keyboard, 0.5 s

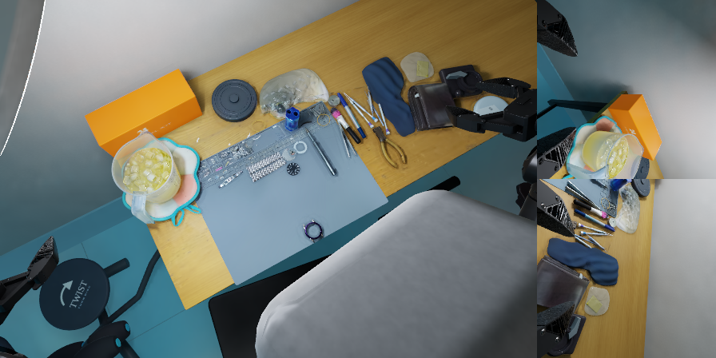R 399 662 371, -47 62 63, 80 1 60, 86. L -432 637 83, 4 57 82, 100 2 -6, 92. Camera 808, 0 96 28, 100 0 0

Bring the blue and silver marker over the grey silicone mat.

R> a114 f55 w5 k7 e8 l4 x53
